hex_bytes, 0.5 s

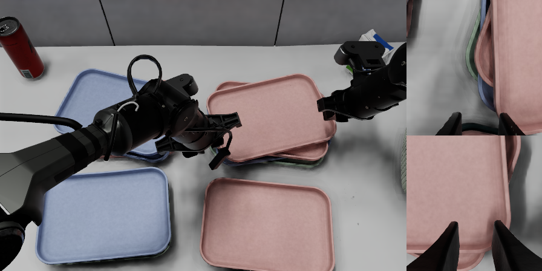R 235 610 397, -26 92 30, 96 21 19, 23. L 0 622 340, 23 94 25, 93 -28 22, 23. Camera 724, -1 87 50, 100 1 0

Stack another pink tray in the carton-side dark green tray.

A2E88E8547F97B875CC3C9CC8BA84E80C80E77DC33
